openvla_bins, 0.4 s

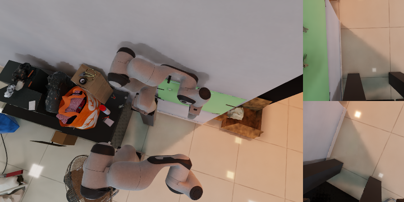R 195 439 1010, -6 3 100, 10 99 -2, 78. L 284 39 1102, -1 28 96, -29 92 -27, 78. Camera 1561, 0 -29 -96

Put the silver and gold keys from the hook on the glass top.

157 87 152 170 130 75 254 128 128 128 128 128 128 255
